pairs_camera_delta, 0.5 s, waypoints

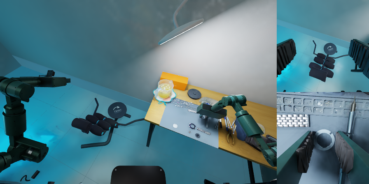R 492 185 908, 7 46 89, 94 26 -20, 31. L -446 -67 692, 2 -14 99, 100 3 -2, 80. Base. Camera 830, 0 -64 -77

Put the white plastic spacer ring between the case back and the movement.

R: position x=-3 y=-12 z=-19 rotation rx=-0.3 ry=-0.4 rz=-0.4 grip=-9 | L: position x=+0 y=+0 z=+0 | base forward=+0 left=+0 turn_left=+0.0
